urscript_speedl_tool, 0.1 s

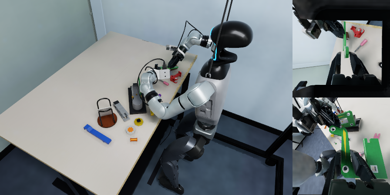R 143 702 910, -58 56 -59, -36 48 80, 23. L 79 694 862, 43 39 82, 10 88 -47, 22. Camera 843, 0 73 69, 100 -1 0

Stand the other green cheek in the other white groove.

speedl(in_tool([0.000, 0.000, 0.000, 0.00, 0.00, 0.00]), a=5) # right
rq_move(255) # right
speedl(in_tool([0.004, 0.003, 0.011, 0.00, 0.00, 0.00]), a=5) # left
rq_move(186) # left
